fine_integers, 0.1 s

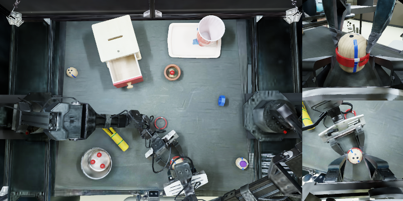R -186 -97 56, 50 18 -85, 31 -95 -2, 47. L -184 -94 27, -76 -63 -14, -64 77 1, 57. Camera 3 -6 849, 8 1 -100, 0 -100 -1
-18640,-9702,5630,-28910,-4521,-8237,4679,-18366,-9382,2700,5946,-16283,5115,5693

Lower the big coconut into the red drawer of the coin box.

-18619,-9729,5138,-28895,-4722,-8331,276,-18171,-9388,2185,5997,-16321,5074,1661
